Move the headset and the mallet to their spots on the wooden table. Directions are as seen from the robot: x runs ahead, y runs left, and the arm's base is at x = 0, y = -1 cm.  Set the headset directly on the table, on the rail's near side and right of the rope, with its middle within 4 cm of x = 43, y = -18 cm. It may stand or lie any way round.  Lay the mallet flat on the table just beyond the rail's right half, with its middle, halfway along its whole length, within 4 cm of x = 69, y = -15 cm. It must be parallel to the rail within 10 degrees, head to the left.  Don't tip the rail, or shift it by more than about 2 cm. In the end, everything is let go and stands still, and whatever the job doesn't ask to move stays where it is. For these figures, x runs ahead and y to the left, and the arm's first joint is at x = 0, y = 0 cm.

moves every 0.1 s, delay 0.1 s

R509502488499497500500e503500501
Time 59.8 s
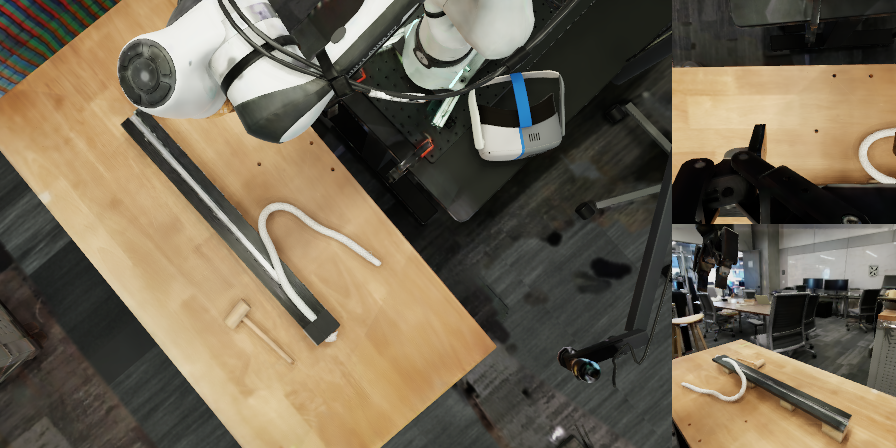C587 R458723318515596525565509424083e549638364

R537506458497490498500e511500503
R583514419493479496500e522501509
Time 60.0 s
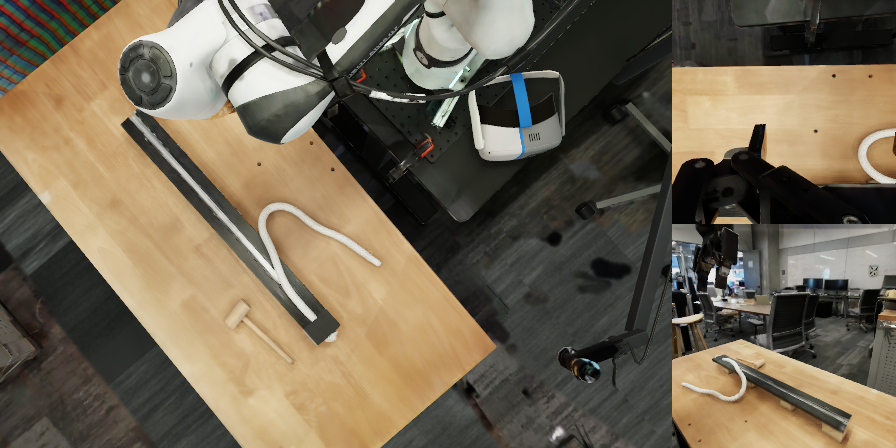C587 R459723316515596525566509425083e549638364

R576511430494481497500e522501510
R617517421493474497500e534504521
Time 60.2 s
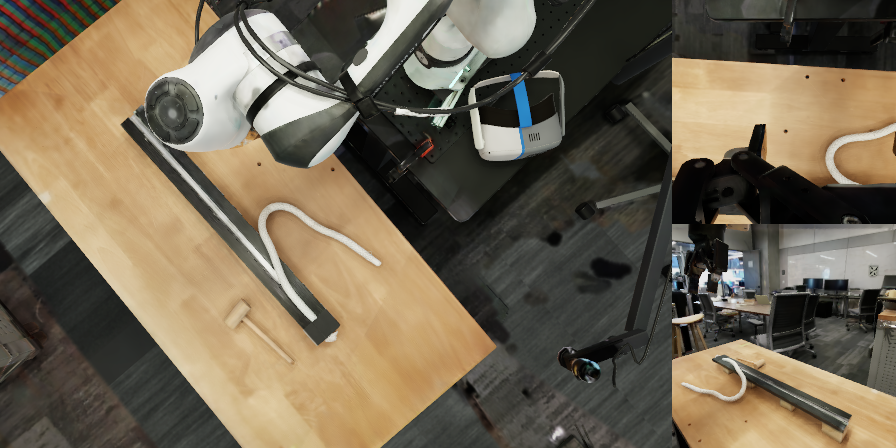C587 R470726304516596524573505432083e550638363

R661525426491468496500e543507535
R632521449492475497500e537507533
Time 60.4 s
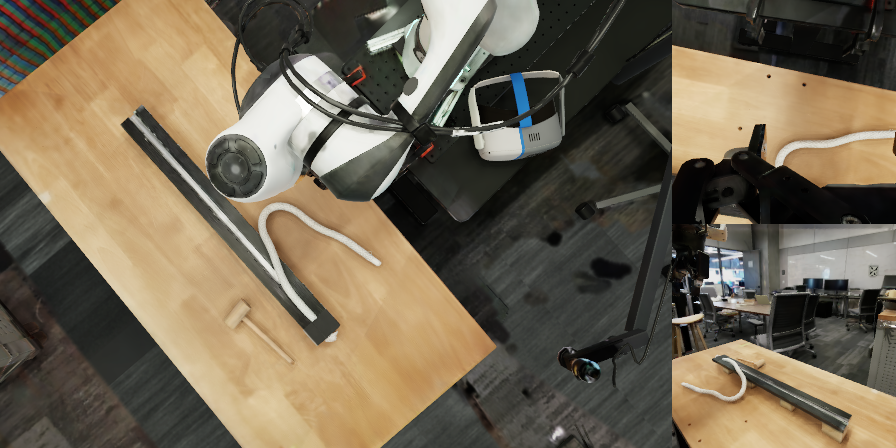C587 R488728291516596523582500443083e553638364

R663531472494471499500e542512547
R607522494495481500500e531510540
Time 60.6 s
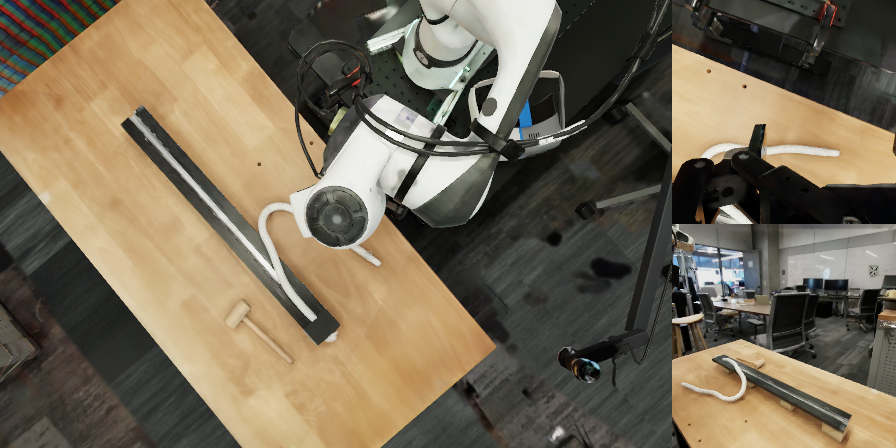C587 R513733281515596524591496458083e558639368

R636536514495476499500e531516553
R651550542496472500500e528522567
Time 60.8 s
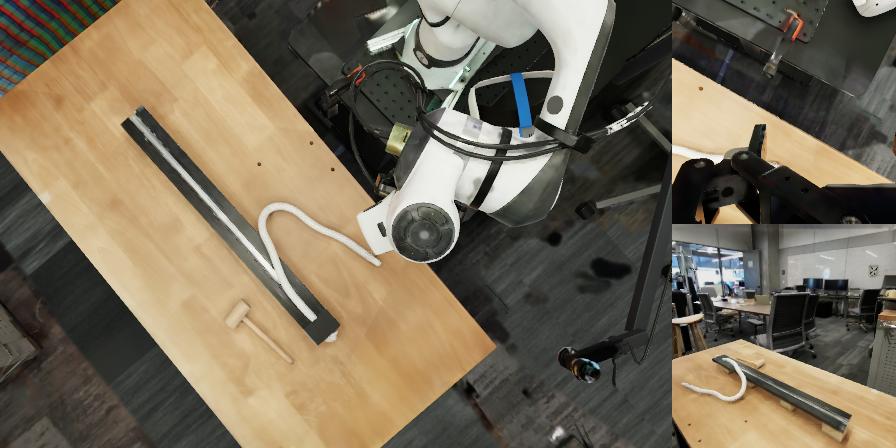C587 R534737280513596525595494470083e562640373

R616542540497478500500e522520557
R604551563496477505500e517526568
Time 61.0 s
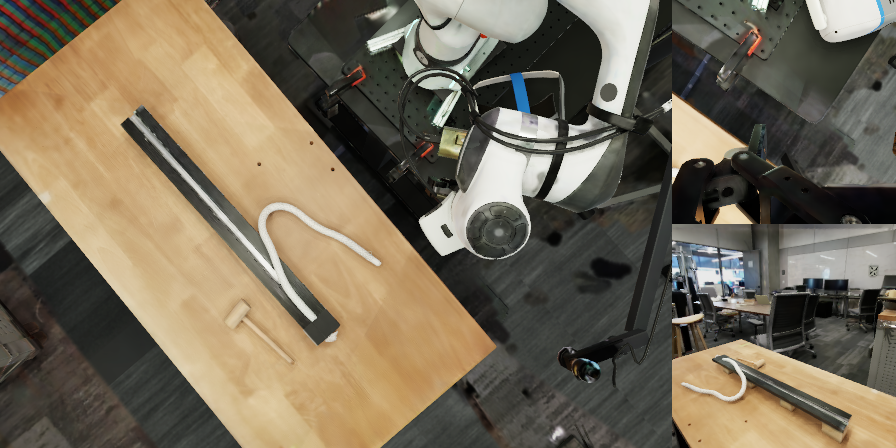C587 R558744284512595527598492485083e565642379

R579555575495480505500e509531574
R564560581495481506500e501535576
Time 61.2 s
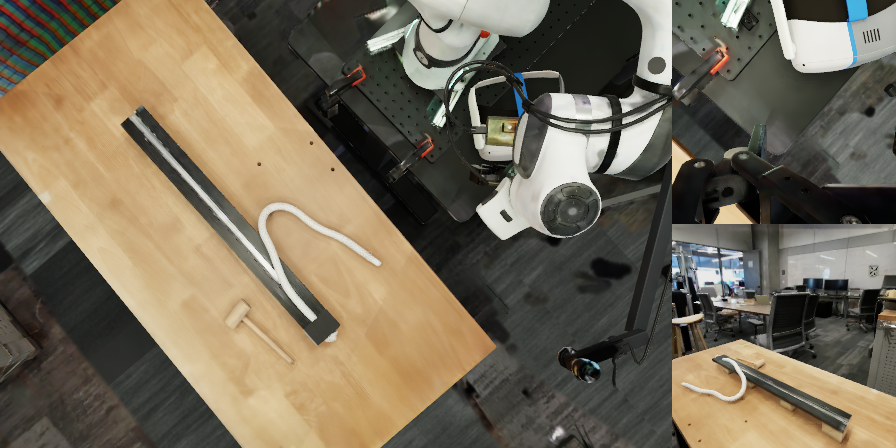C587 R575751294508595529600493498083e567645387

R538554573494484508500e495535571
R513538549492490507500e494530557
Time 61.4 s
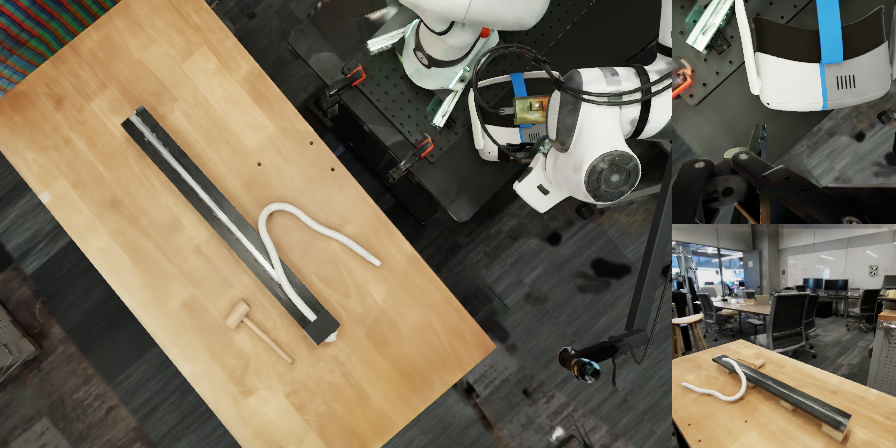C587 R587761308502595530599495509083e566648396

R499520522493496504500e496522539
R495507504494500501500
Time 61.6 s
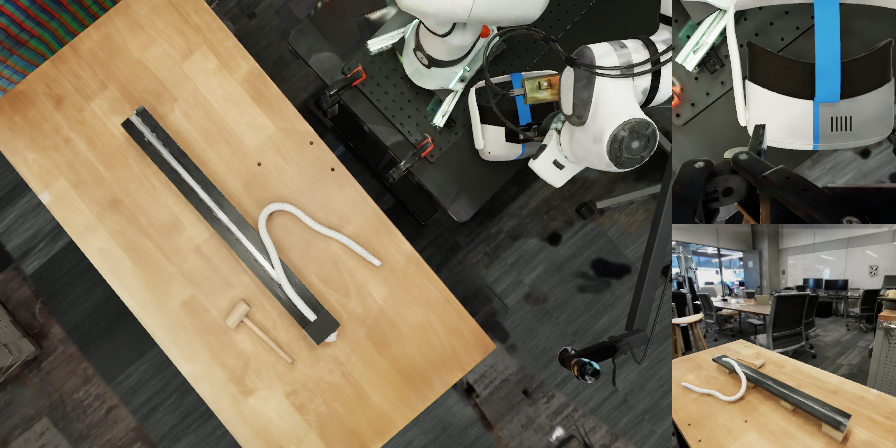C587 R589767317496596528599499516083e565651403

R497501497496502500500
R499500496497502499500
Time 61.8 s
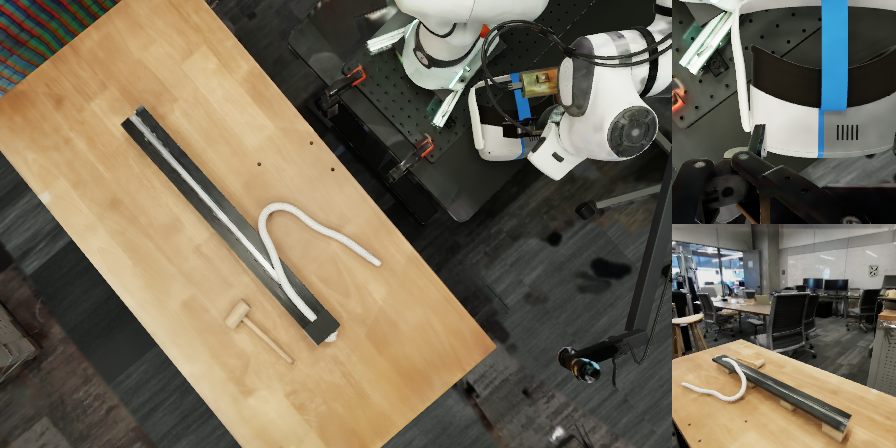C587 R588768318495596527599500517083e565653406

R500500496497502499500
R500500496497501499500
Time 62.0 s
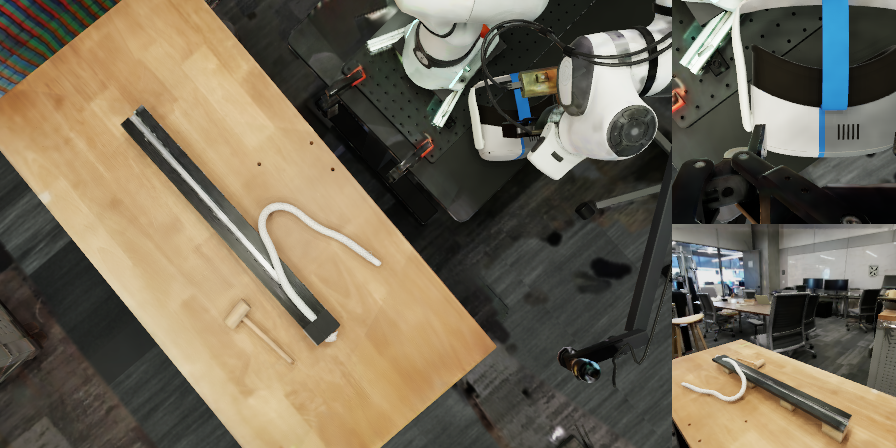C587 R588768318495596526599500517083e565653406

R499500497
R499500498
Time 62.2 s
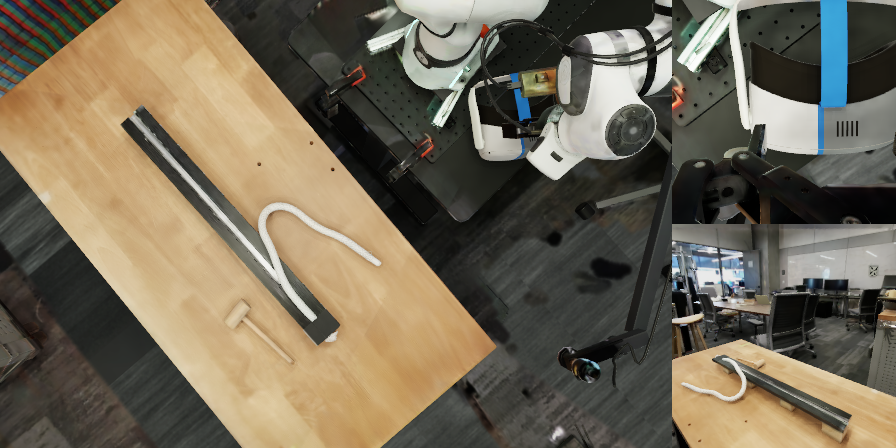C587 R589768317496597525599500516083e565654407

hold
hold
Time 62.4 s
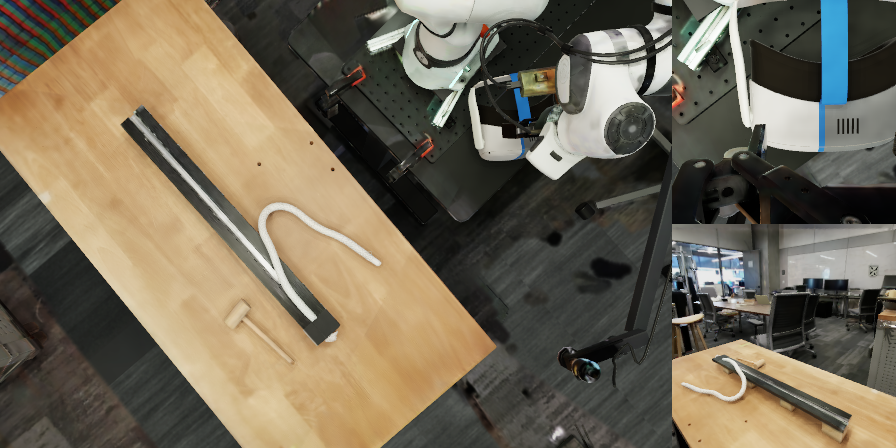C587 R588768317496597524599500515083e565654408

hold
hold
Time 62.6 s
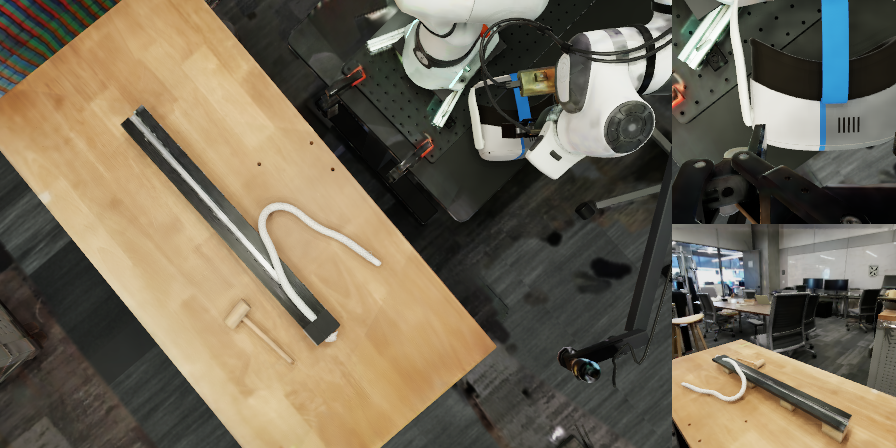C587 R588768317496597524599500515083e565655408

hold
hold
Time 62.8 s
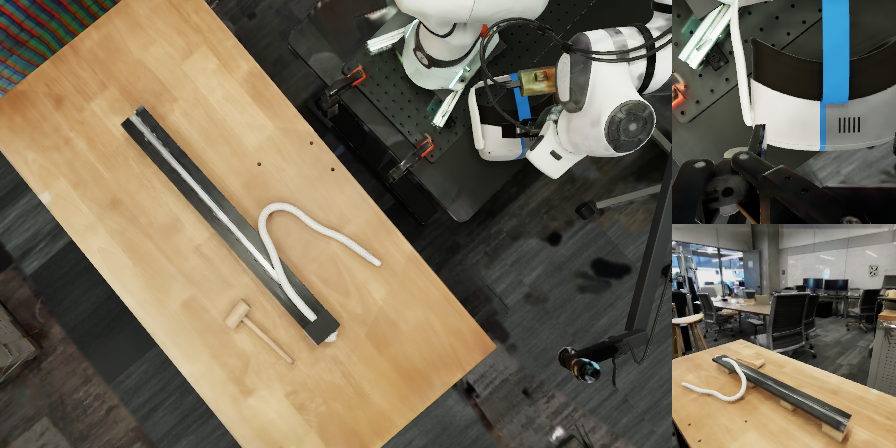C587 R588768317496597524599500515083e565655408

hold
R506512506500500500464
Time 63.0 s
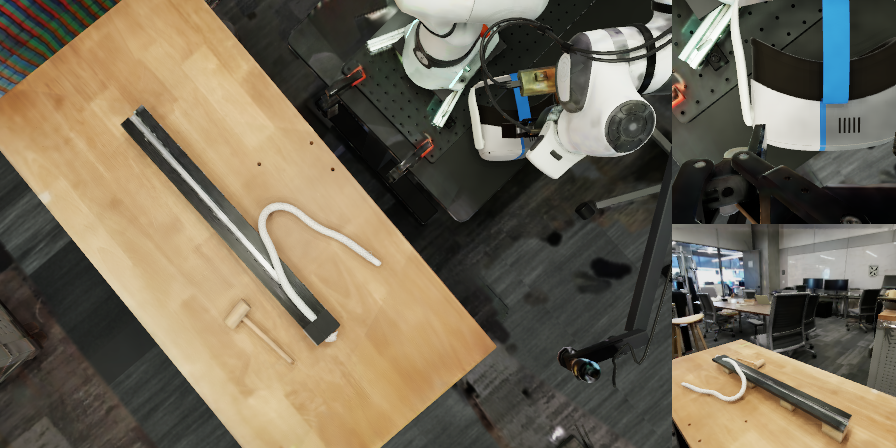C587 R588768317496597524599500515083e565655408

R510523512499500500464
R512528515499499500467
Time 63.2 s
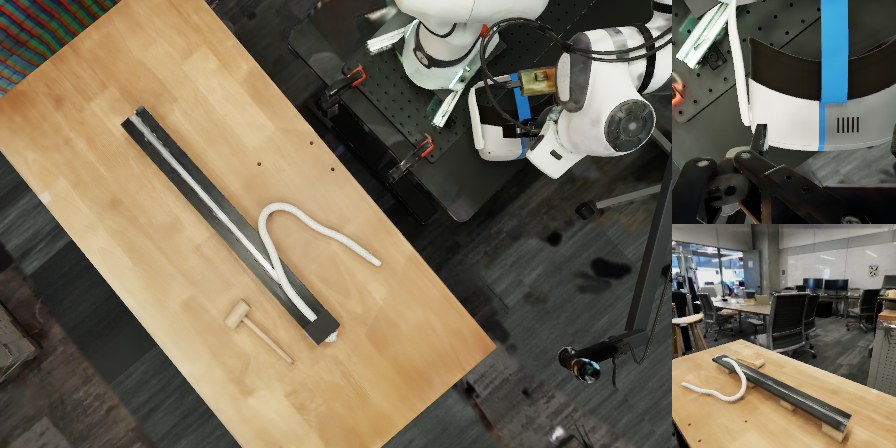C587 R589769317497597523599500515076e565655408

R510530516500499500477
R508528513501500500487
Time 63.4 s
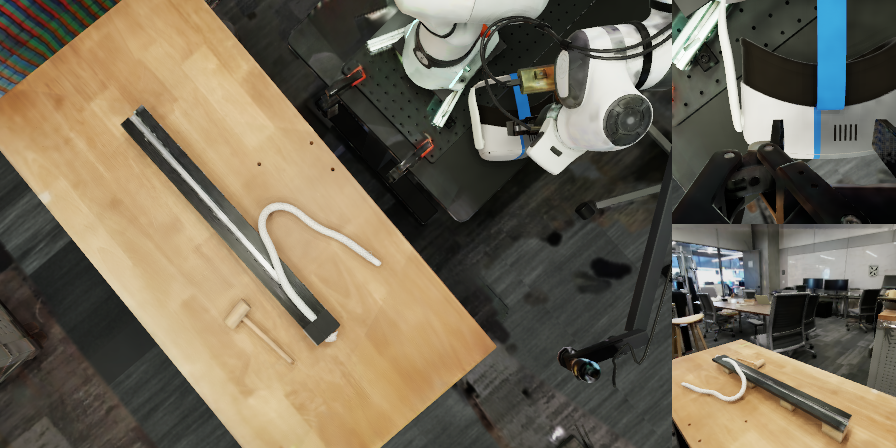C587 R590773319496598521599500516056e565655409

R507525511
R507520509e503490484
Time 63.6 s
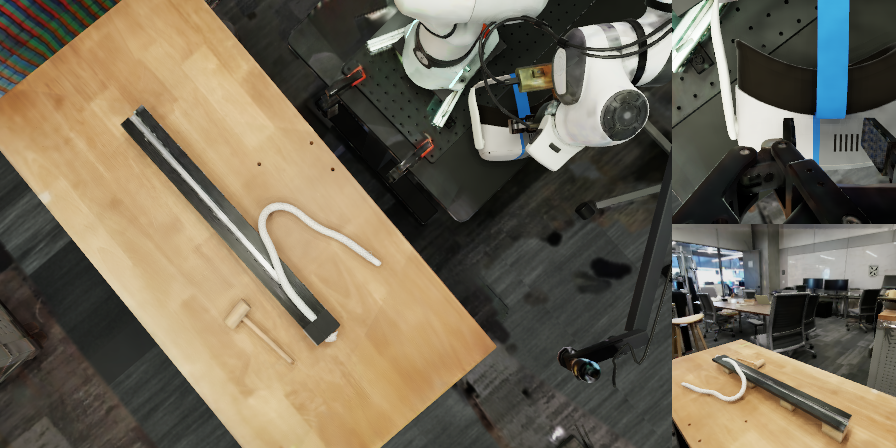C587 R591777320496598520599500517047e565655408

R507517508e505491484
R506514506
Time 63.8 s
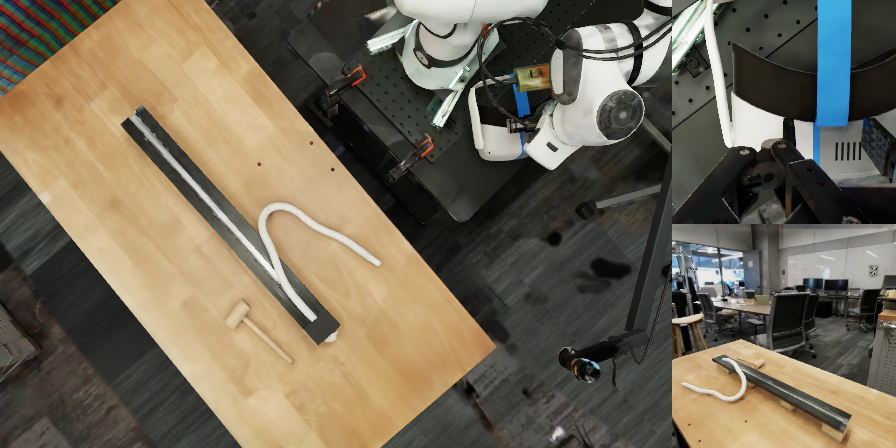C587 R591780321496598521599500517047e565654407

R504513503
R504512503
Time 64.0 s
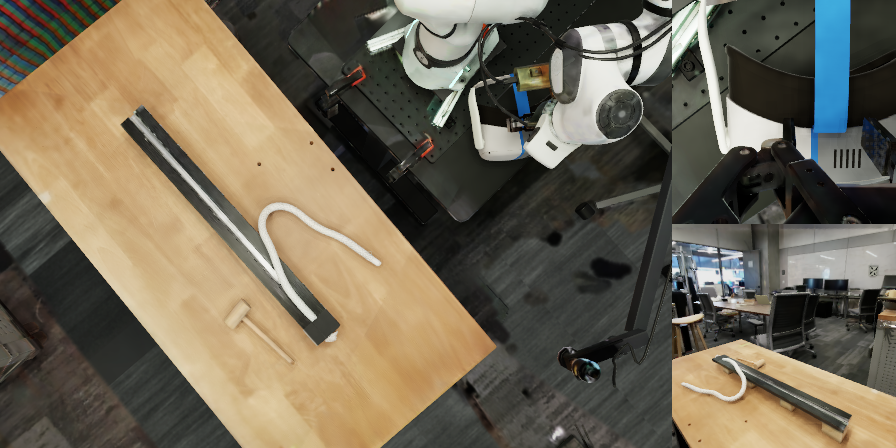C587 R592782322496598521599501517047e566653406

R504512503
R504509503
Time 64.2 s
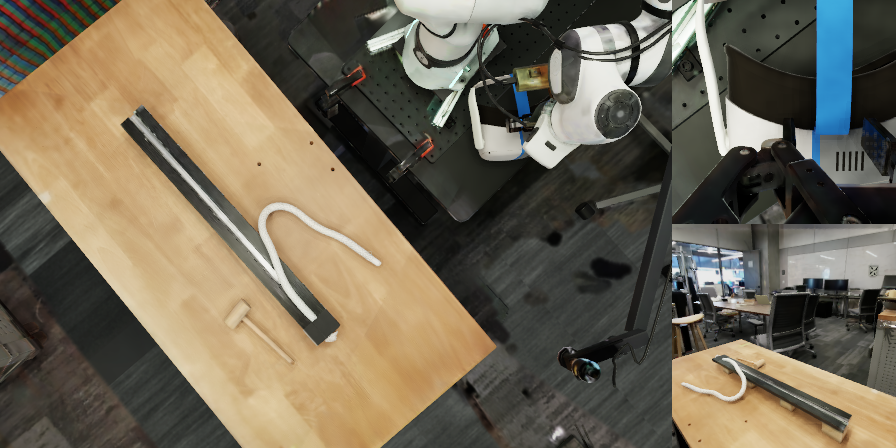C587 R592784322496598520599501516047e566653405

R504508502e507494487
R504508502e508495488
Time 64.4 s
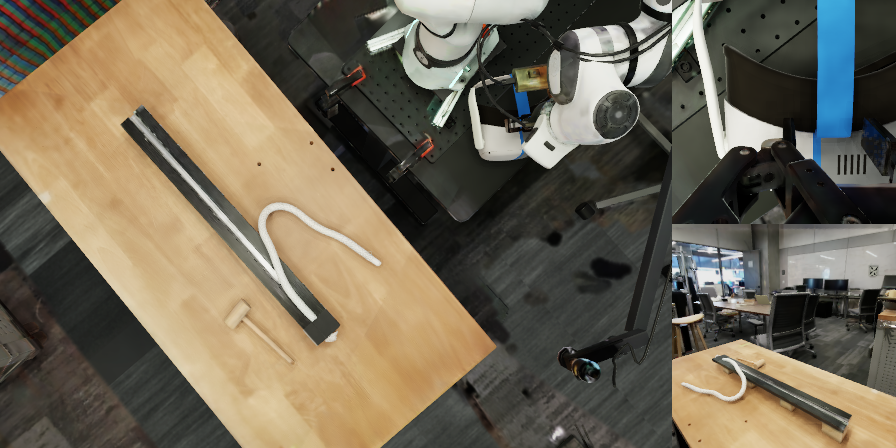C587 R591785322496598521599501516047e567652404

R504506501
R504504501
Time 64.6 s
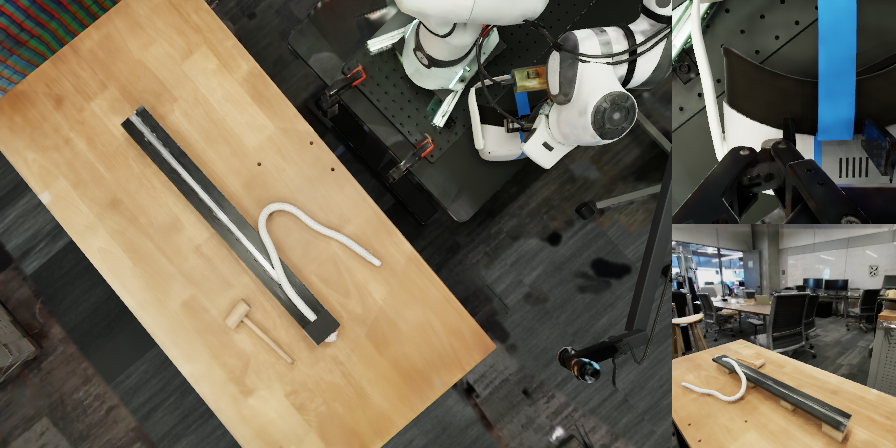C587 R591786322496598521599501516047e568652403

R505502501
R506502502
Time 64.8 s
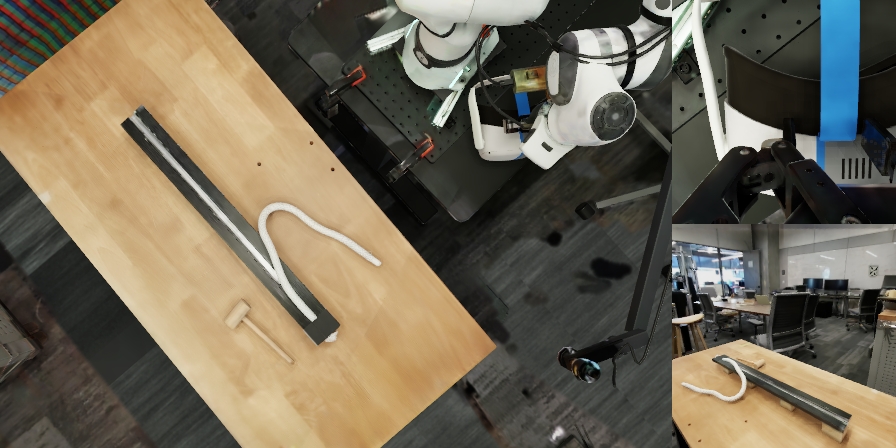C587 R591786322496598521599501516047e569652403

R506501502
R506501502
R505501501
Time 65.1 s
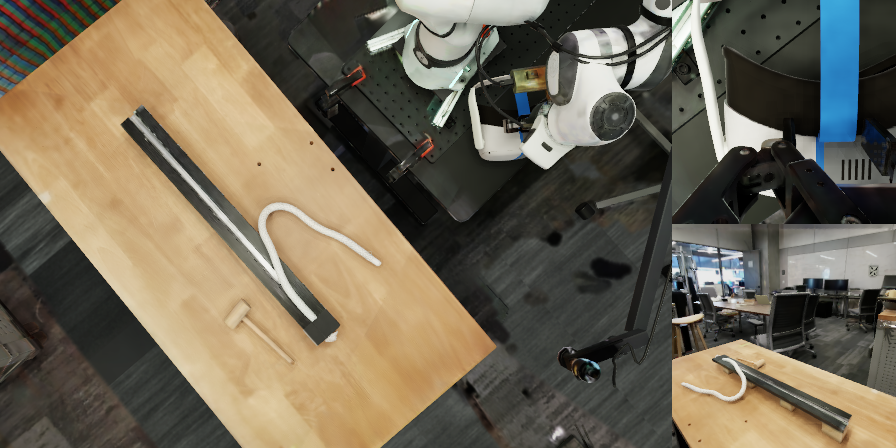C587 R591786322496598521599501516047e569652403

R505500500
R505500500
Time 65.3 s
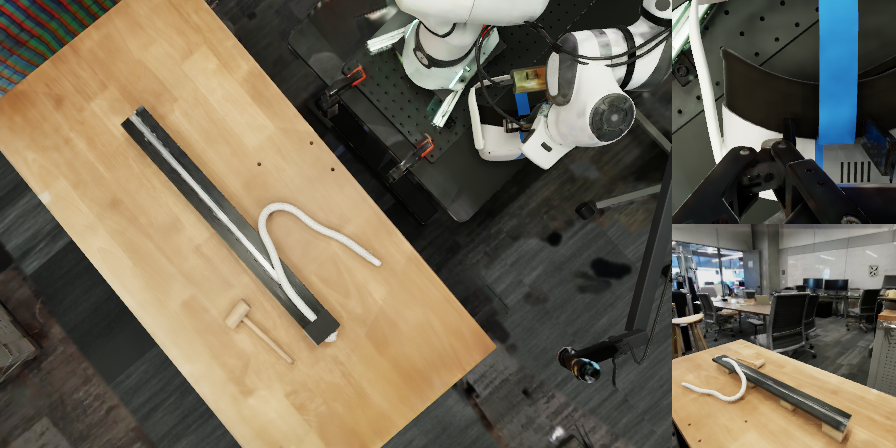C587 R591787323496597522599500516047e569652402

R503499499
hold
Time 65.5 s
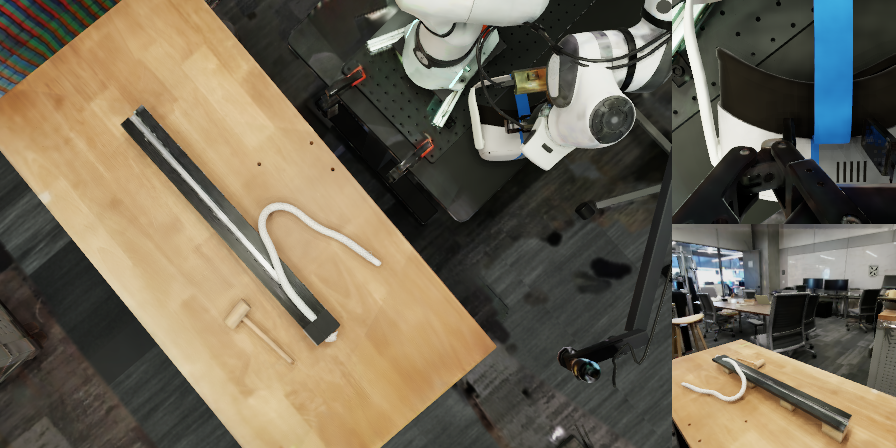C587 R592787323497597523599500516047e569651401

hold
hold
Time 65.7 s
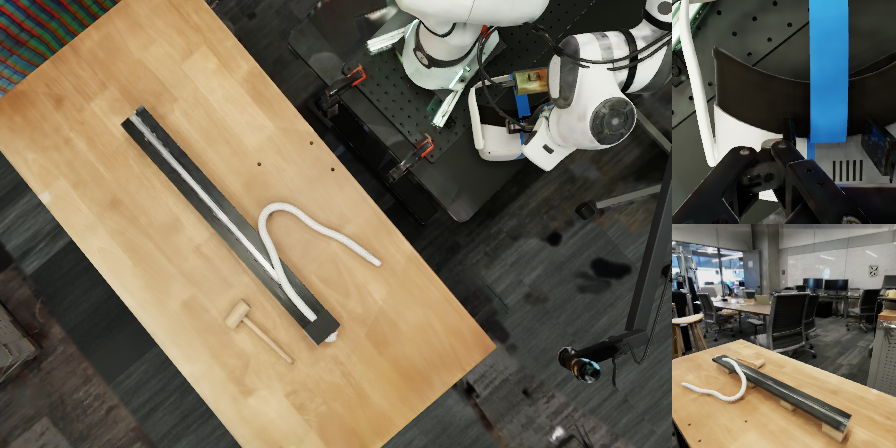C587 R593787323497597523599499516047e569651400

hold
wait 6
R498500500499499501460
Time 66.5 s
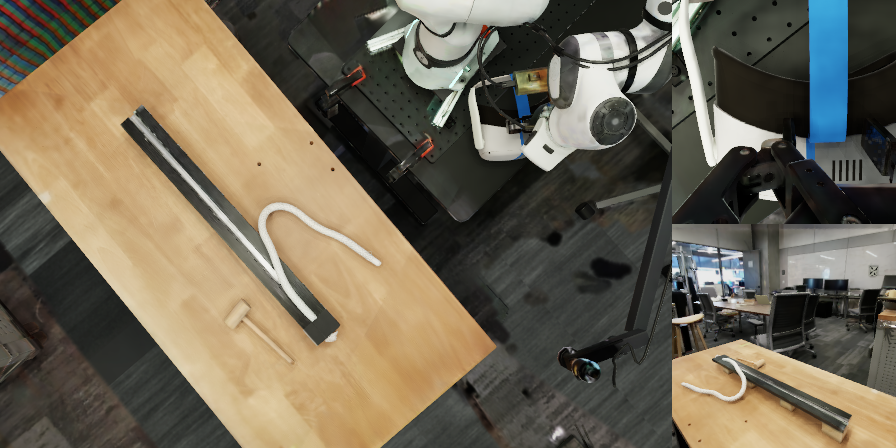C587 R593787323497597523599499516047e569651400

R498500500499499501460
R498500500499499501460
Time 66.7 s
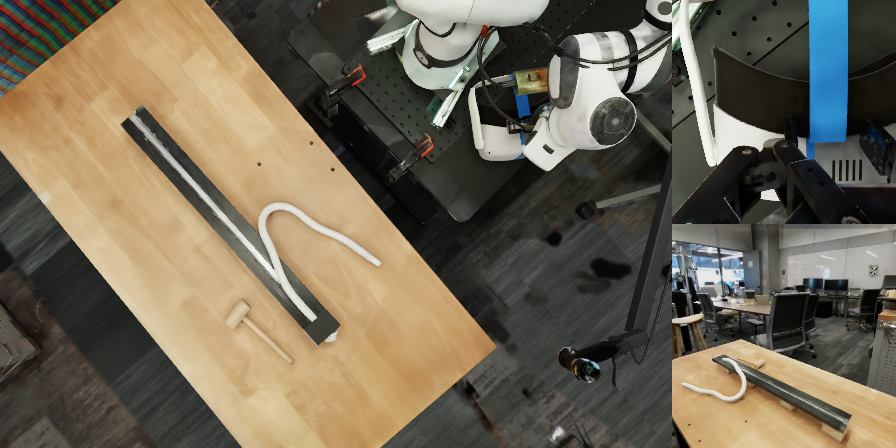C587 R593787323497597523599499516040e569651400

R498500500499500501465
R499500500499500501475
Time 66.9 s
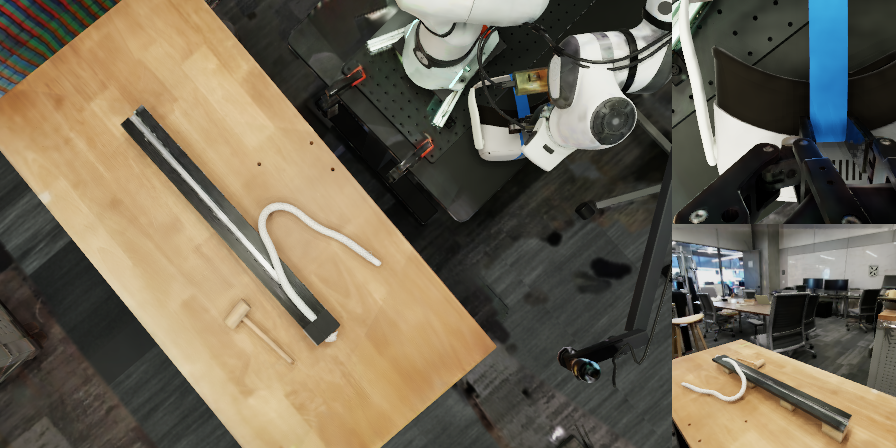C587 R593787322497597523599499516025e569651400

R499499500499500501475e504506508
R499499500499500501475e504506508
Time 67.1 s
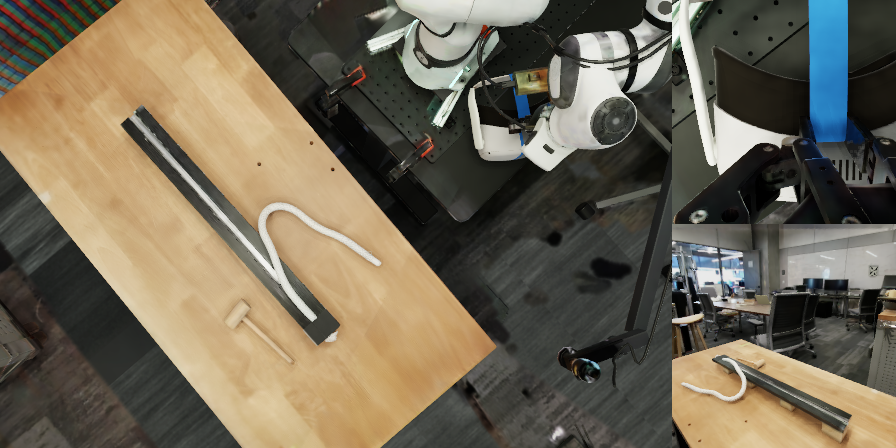C587 R593787322497597523599500516025e569651400

hold
hold
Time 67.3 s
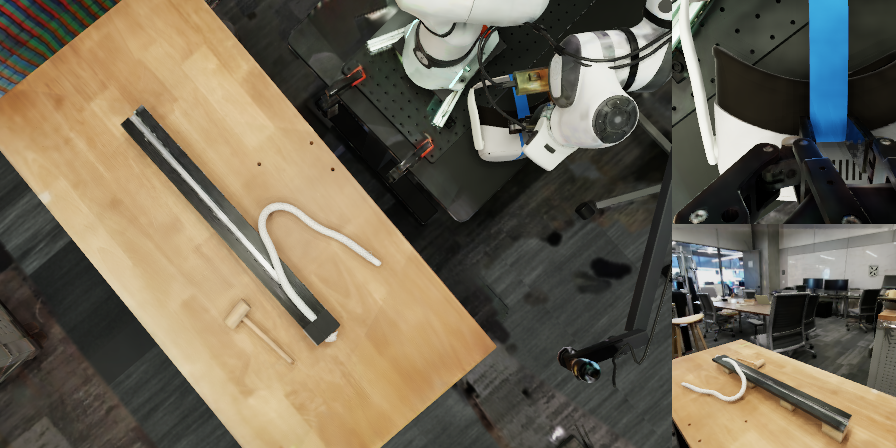C587 R593787322496598522599501517025e569652401

hold
R501500502
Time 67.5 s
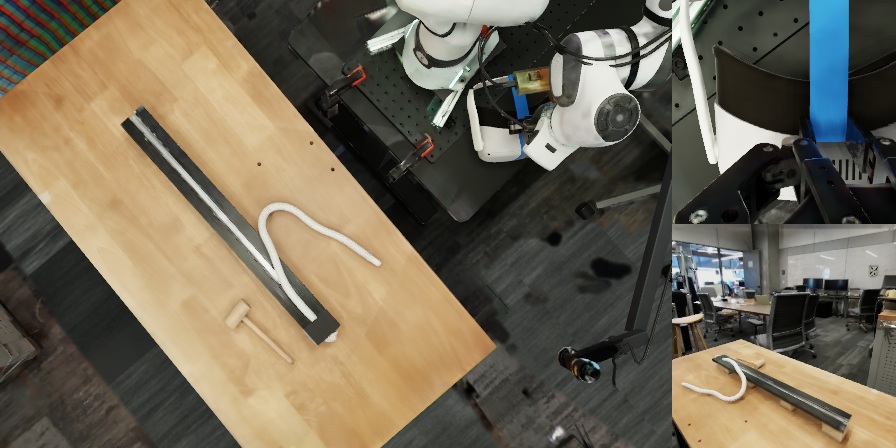C587 R592786322495598521598501518025e570652402

R501500503
R502500502
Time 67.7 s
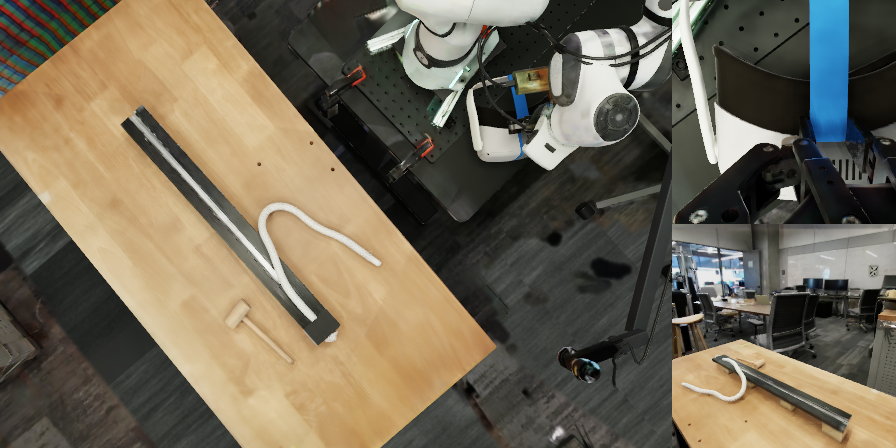C587 R592786322495598521599501517025e570652402

R502500502
R502500502
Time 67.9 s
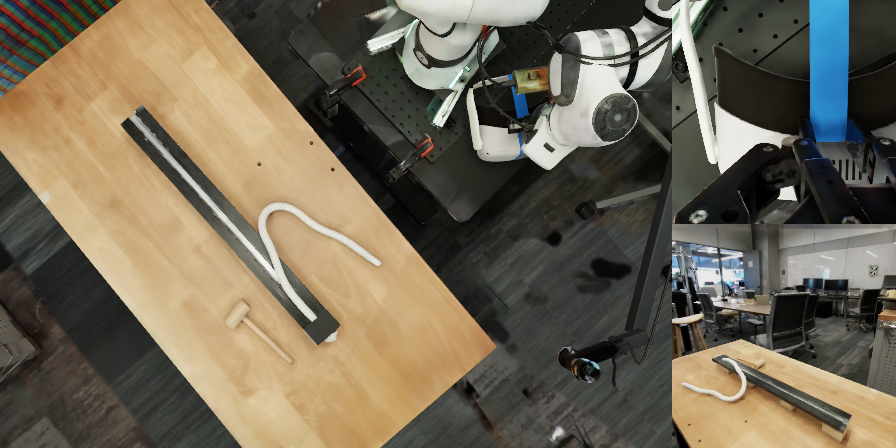C587 R592786322495598521599501516025e570653403

R502500501
R502500501
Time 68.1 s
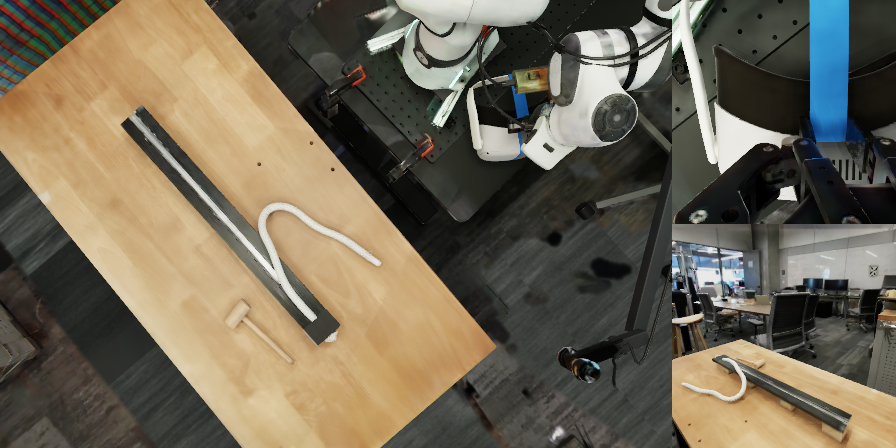C587 R592786322496598521599501516025e570653403

R502500501
R502500501
R503479498
R504459495
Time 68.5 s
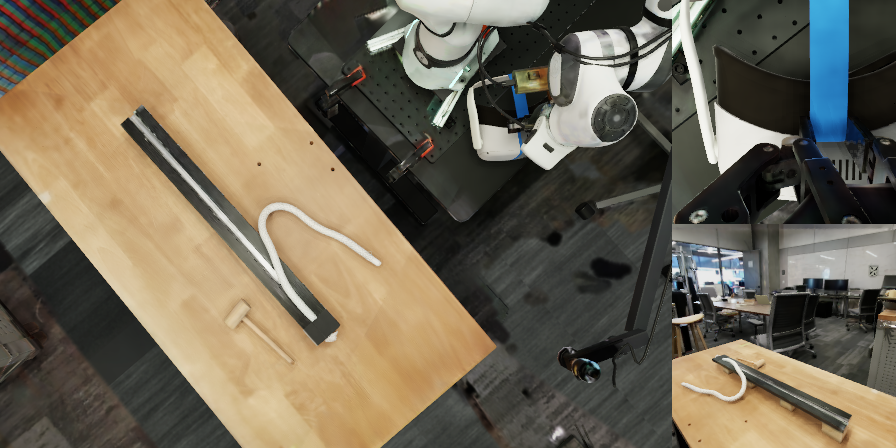C587 R592786323496597522599501516025e570653403

R498443481499501499490
R491434469497502500490
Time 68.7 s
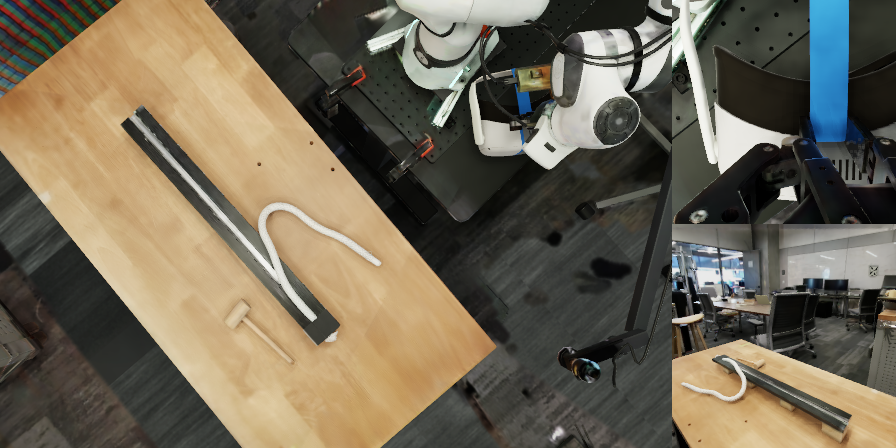C587 R592782323497597525599500515025e570654405

R481445462496504501490
R473459460497505501490
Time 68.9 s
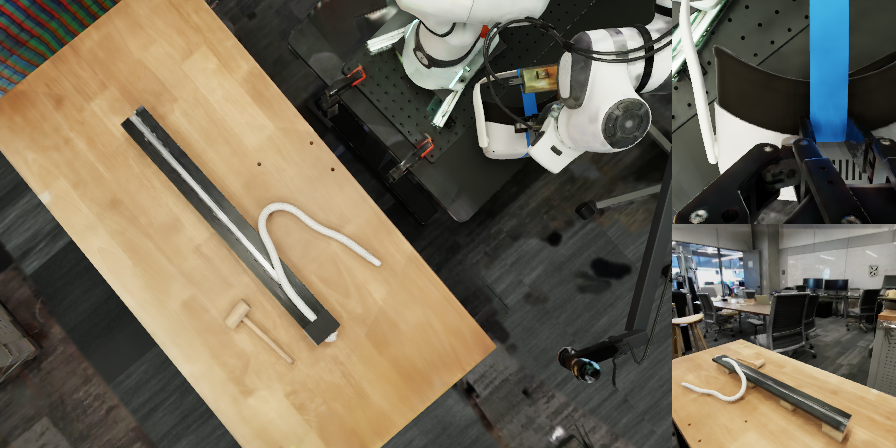C587 R592773320498597524599499514025e569657409

R469471460498506501490
R465481461500505501490e521489472
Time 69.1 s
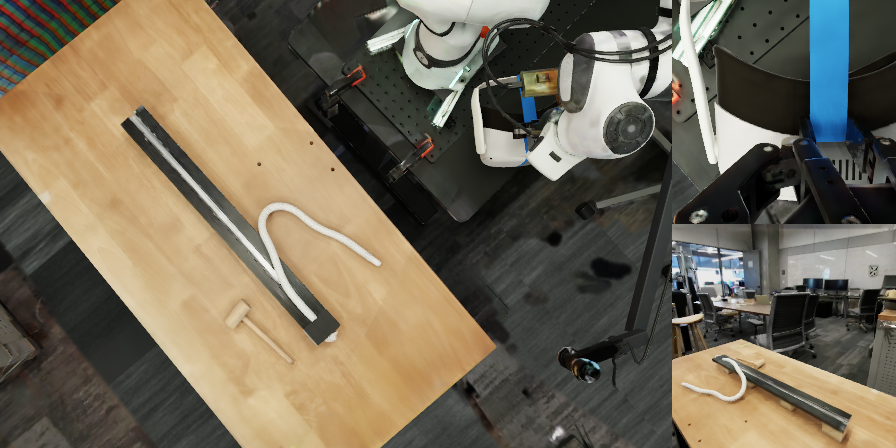C587 R588768314498597523599500511025e571658409

R464486462500505500490e519485465
R464489463501505500490
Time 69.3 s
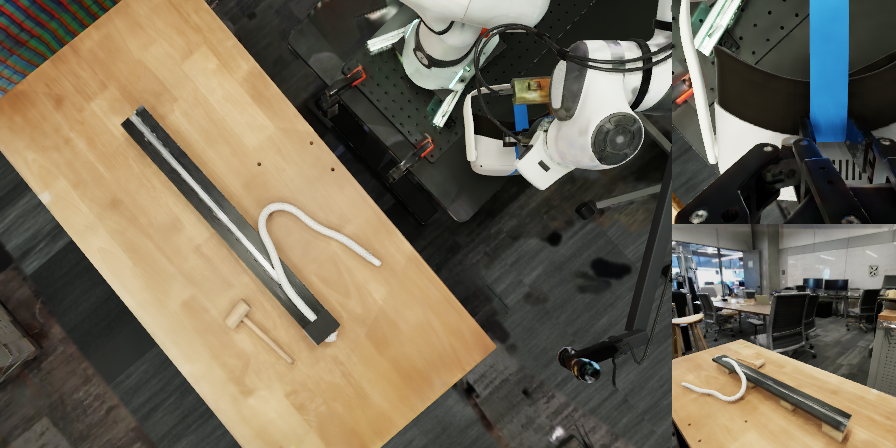C587 R583766309498598522600501507025e575657407

R462491465501505499490
R461493466501505499490
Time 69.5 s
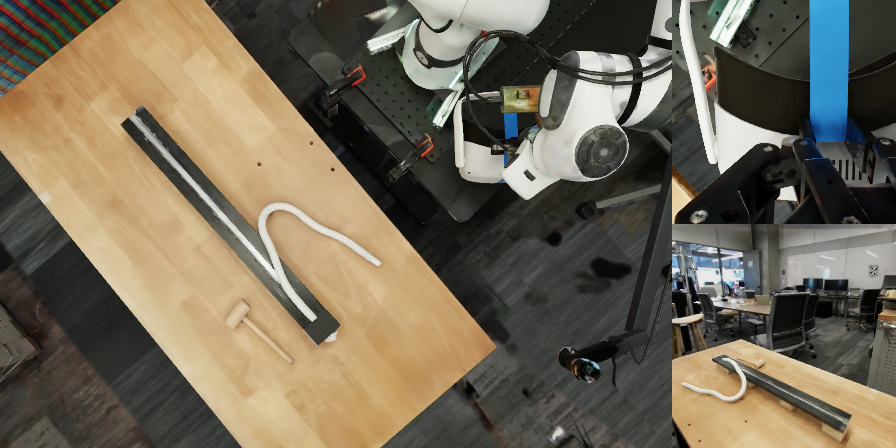C587 R577765305498597522600501503025e579656403

R460494466500505499490
R457496467499506499490
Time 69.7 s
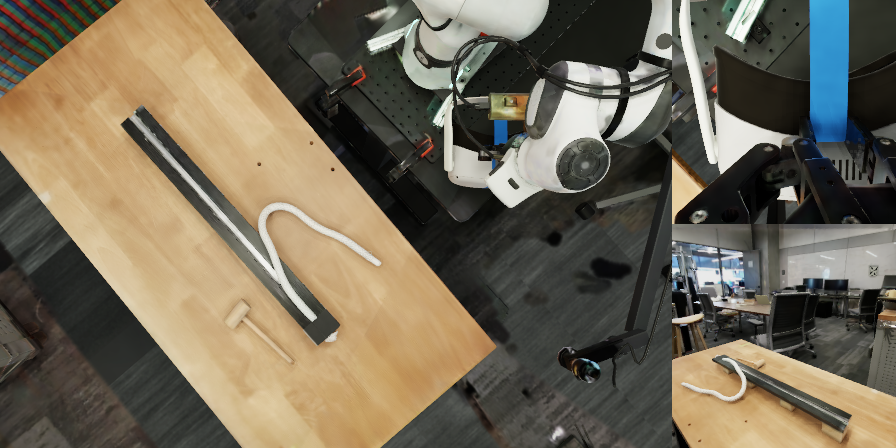C587 R571764302499597524600501499025e581654398

R455497469498506499490
R454498471498506499490
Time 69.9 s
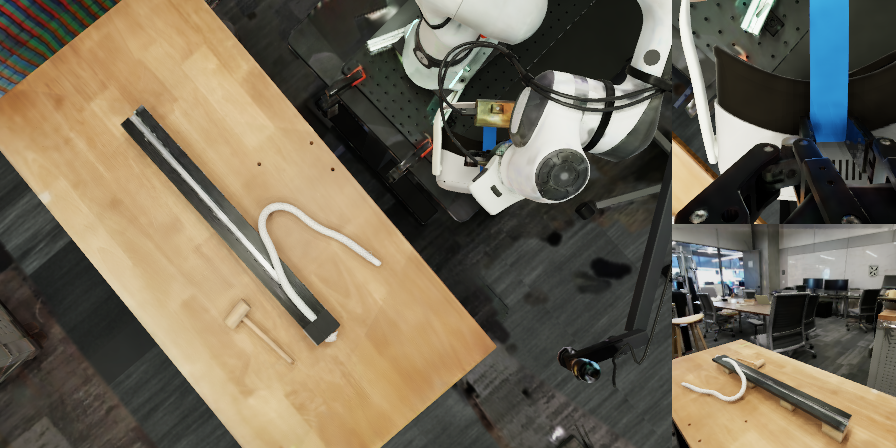C587 R565763299500597524600501495025e582652393

R452498474498506499490
R450499476499506499490
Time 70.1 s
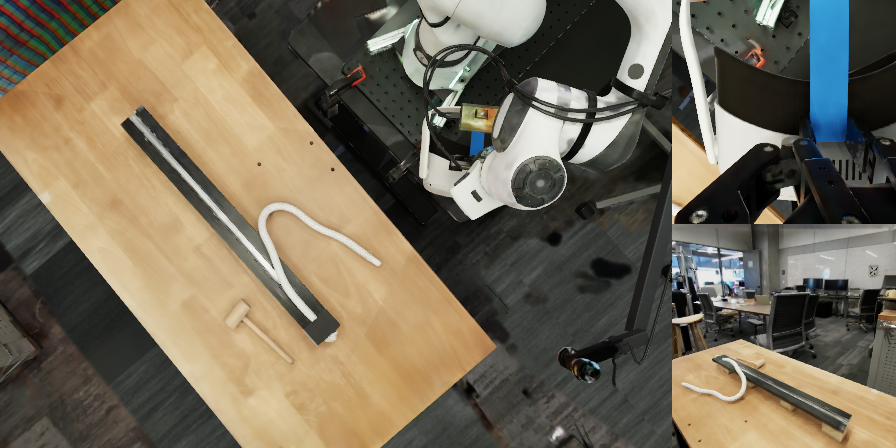C587 R559763296502597524600501490025e582651388

R450499478499506500490
R449500481498506500490
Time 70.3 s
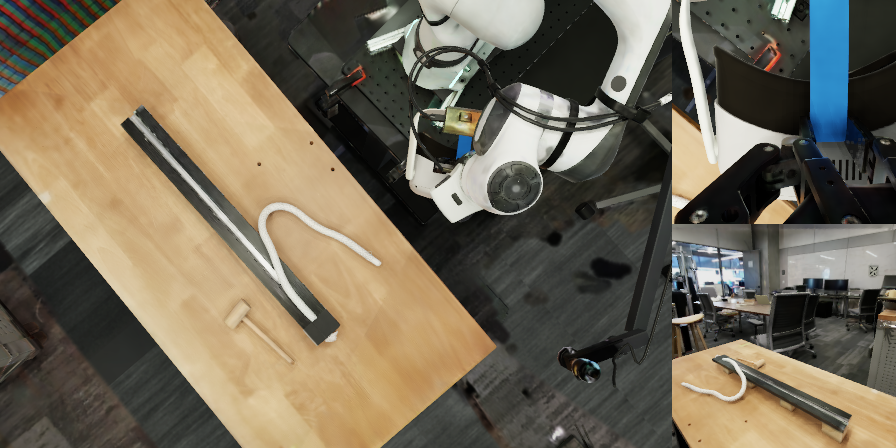C587 R552763295503597524599500486025e582649384

R448501483498506500490
R448501486498506500490
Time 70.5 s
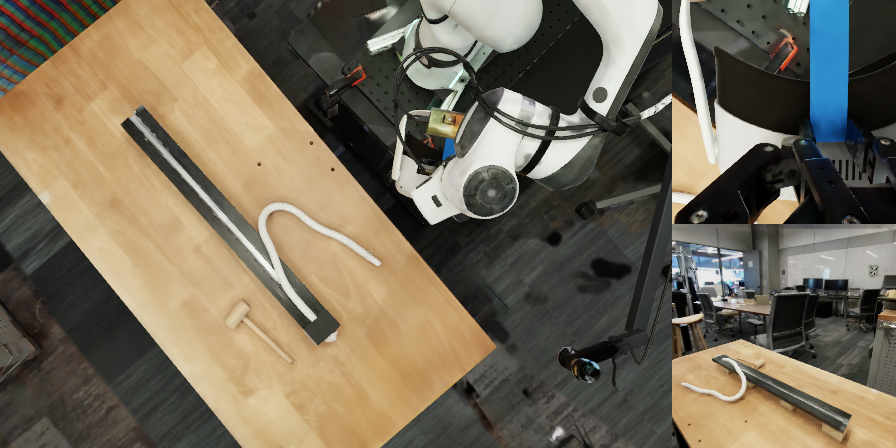C587 R545763293504597524598500481025e581647380

R447502489498506500490
R446502491498506500490
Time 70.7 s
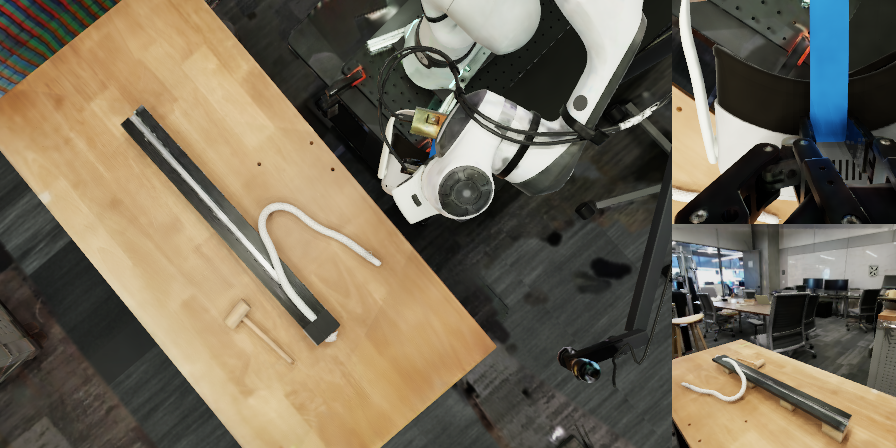C587 R538764293505597523597500477025e580646376

R446503493498506500490
R445503495498506500490
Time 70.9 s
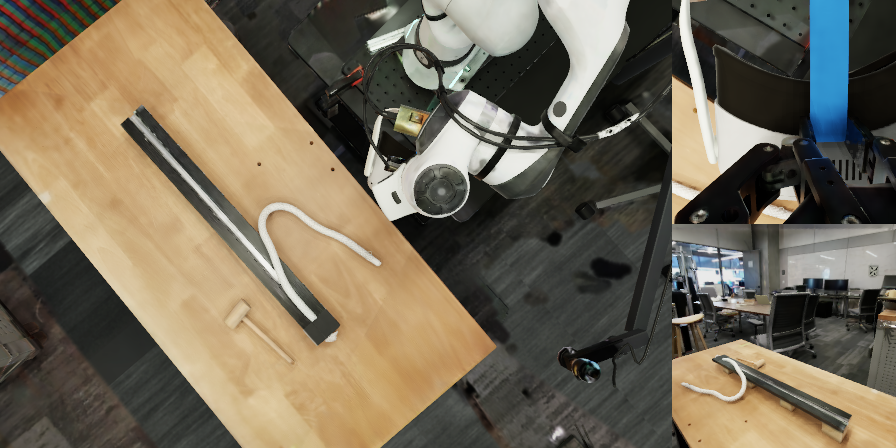C587 R531764293506597523596500472025e579645372

R445504497498506500490
R445505498498506500490
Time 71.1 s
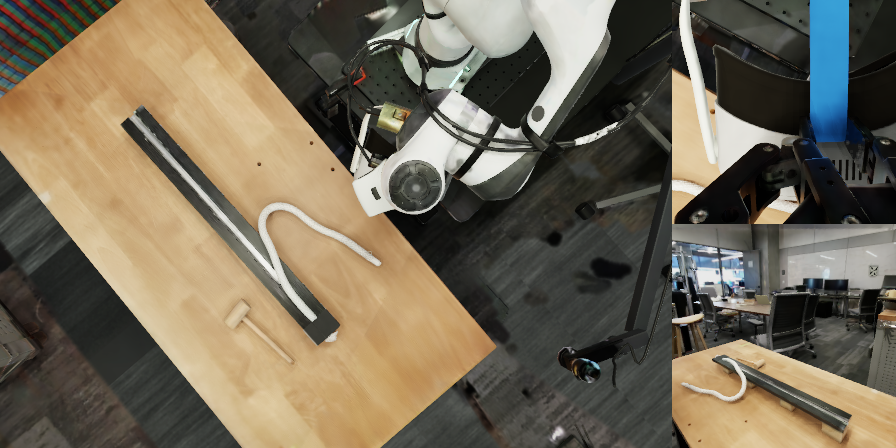C587 R524764294508597523595500468025e577644369

R445505499499506501490
R445506501499506501490
